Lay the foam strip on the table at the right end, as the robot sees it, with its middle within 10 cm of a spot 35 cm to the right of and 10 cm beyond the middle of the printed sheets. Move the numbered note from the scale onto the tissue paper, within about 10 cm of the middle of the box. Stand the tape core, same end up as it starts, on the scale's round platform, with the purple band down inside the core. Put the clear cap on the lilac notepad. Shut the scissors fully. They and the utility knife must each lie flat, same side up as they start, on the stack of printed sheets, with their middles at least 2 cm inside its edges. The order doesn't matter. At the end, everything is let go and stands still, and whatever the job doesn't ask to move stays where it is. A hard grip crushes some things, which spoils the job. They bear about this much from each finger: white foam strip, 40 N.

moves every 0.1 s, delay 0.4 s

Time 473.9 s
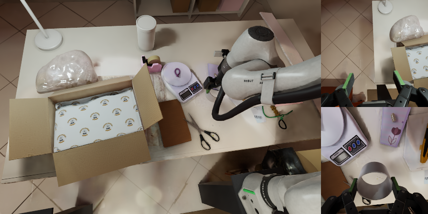C567 R576680339500600500600500507080e611539256 L353605285491587548599501516090e394563139

R499500502
hold
hold
hold
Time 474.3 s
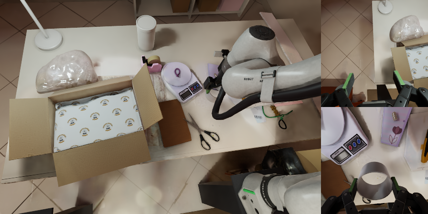C567 R576679339500600500600500507080e611539256 L353605285491587548599501516090e394563139

hold
R489502510500497500490
R477502520500495500490
R477502521500495499490
R471504526500494499490
R469505529500492499490
R465506533500491498490
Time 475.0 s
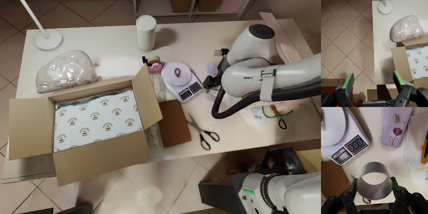C567 R574679341499600500600501509080e611540257 L353605285491587548599501516090e394563139

R473506527500493498490
R472506528500492498490
R470506530501492498490
R466505533501491498490
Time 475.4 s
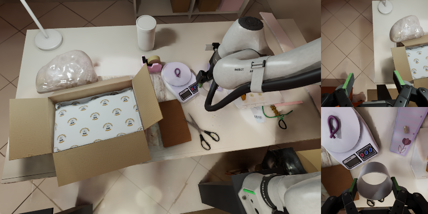C567 R565679348498600500599502515080e608542264 L353605285491587548599501516090e394563139

R473504527501493497490
R472505528501492497490
R471505530501492497490
R470505531501492498490
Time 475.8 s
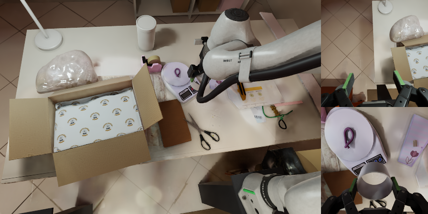C567 R555679357498600499597503522080e605547272 L353605285491587548599501516090e394563139

R472505529501493498490
R476506525501493498490
R480505522501494497490
R484504518501495497490
